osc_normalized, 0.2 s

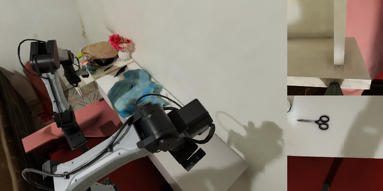R 272 -253 429, 45 -1 -89, 0 -100 1, 98. L 145 523 114, -2 7 -100, 2 -100 -7, 0. Camera 47 -360 935, 38 51 -77, 80 -60 0

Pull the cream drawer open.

[0.000, 0.000, 0.000, 0.000, 0.000, 0.000, -1.00, -0.235, -0.006, 0.000, 0.000, -0.006, 0.003, 1.00]
